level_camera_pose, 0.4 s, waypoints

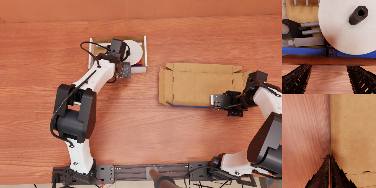R 337 840 229, -27 96 10, 5 -9 99, 2. L -118 841 398, -3 95 32, 100 2 3, 80. Camera 885, -1 95 33, 100 1 0
R584710307473596510505491599002 L470710350497595532600502503080

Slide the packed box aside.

R584710305474596509504491600000 L469712354498595532600500504080
